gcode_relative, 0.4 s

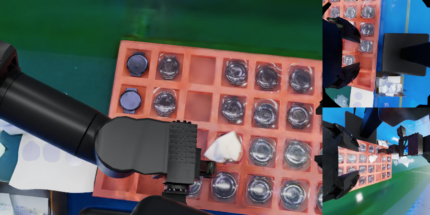R 299 -219 142, 0 63 -77, 100 0 0, 73. L 224 15 7, -1 -1 -100, -2 100 -1, 76. Camera 149 37 906, 22 2 -98, 10 -100 0

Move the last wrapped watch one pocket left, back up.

T1 G91 G1 X0.0 Y0.0 Z0.0 A0.0 B0.0 C0.0 S73.1
T2 G91 G1 X-1.3 Y1.2 Z-14.5 A0.0 B0.0 C0.0 S75.6
